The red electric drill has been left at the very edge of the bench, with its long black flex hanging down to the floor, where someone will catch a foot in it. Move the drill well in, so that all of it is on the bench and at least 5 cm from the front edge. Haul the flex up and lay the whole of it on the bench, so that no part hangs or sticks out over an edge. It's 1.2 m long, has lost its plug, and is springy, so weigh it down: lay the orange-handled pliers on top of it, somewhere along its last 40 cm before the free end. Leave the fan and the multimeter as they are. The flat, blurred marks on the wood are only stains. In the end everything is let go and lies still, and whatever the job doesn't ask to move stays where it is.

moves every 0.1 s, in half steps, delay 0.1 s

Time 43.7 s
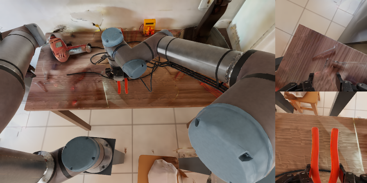C565 R469685352500600500400500495055 L360668352500600500455500589046

R419560494500526500490
R453572494500516500490
R474570498500508500490
R488566499
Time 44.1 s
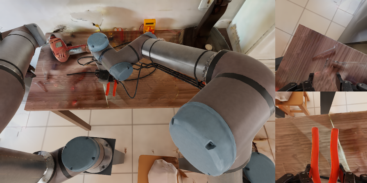C565 R458690351500600500400500508055 L360668352500600500455500589046

R494560499
R500558498
R500544498
R502530498
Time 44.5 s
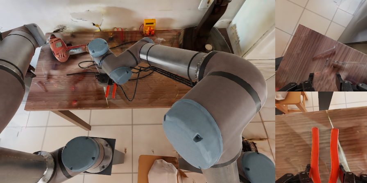C565 R456698351500600500400500509055 L360668352500600500455500589046

R502520498
R502512498
R502508498
R502506498
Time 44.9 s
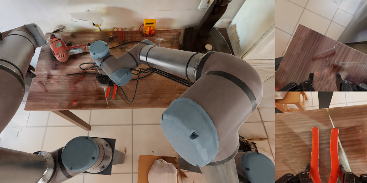C565 R457700351500600500400500509055 L360668352500600500455500589046

R502504498
hold
hold
hold
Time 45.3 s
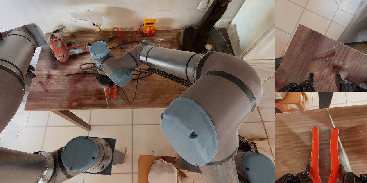C565 R457700351500600500400500509055 L360668352500600500455500589046

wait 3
R498500502500500500523
R498500502500500500523
R498500502500500500523
R500500502500500500523
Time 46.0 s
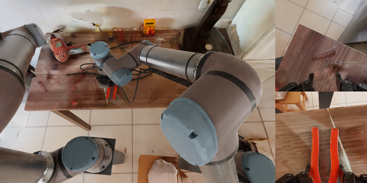C565 R457701351500600500400500509057 L360668352500600500455500589046

R500500500500500500519
hold
hold
hold
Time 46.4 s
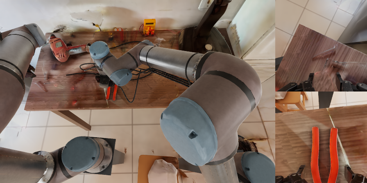C565 R457701351500600500400501509078 L360668352500600500455500589046

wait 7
R500478500
R500458502
R506416499
R512376499
R553364483
R592362469
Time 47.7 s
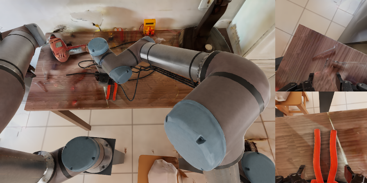C565 R458693350501600499400501509078 L360668352500600500455500589046

R632376455
R662394445
R679406437
R687414434
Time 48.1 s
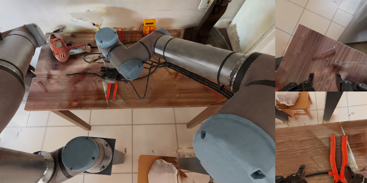C565 R471678346501600500400501509078 L360668352500600500455500589046

R683420435
R677426437
R650438446
R624450454
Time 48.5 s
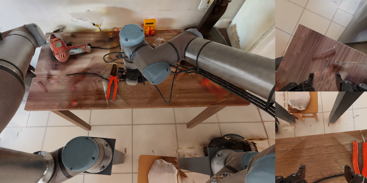C565 R495667338500600500400500509078 L360668352500600500455500589046

R585466468
R552478481
R529488489
R516494497
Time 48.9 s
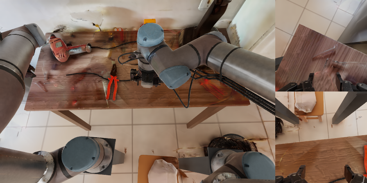C565 R505663334500600500400500509078 L360668352500600500455500589046

R508496499
R504496500
hold
hold
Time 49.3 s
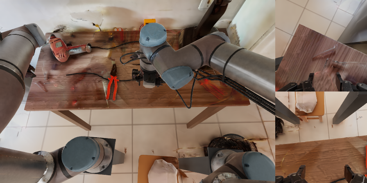C565 R506663334500600500400500509078 L360668352500600500455500589046

hold
hold
hold
hold
